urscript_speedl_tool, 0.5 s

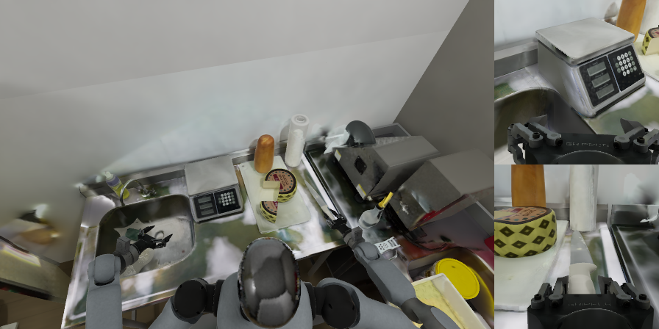R 424 1164 595, -33 31 89, 94 0 35, 42. L -411 1017 431, 35 57 74, 91 -2 -41, 102. Camera 1232, -2 78 63, 100 2 0

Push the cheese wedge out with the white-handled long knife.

speedl(in_tool([-0.057, -0.001, 0.019, 0.00, -0.13, -0.01]), a=5) # right
rq_move(255) # right
speedl(in_tool([0.000, 0.000, 0.000, 0.00, 0.00, 0.00]), a=5) # left
rq_move(0) # left
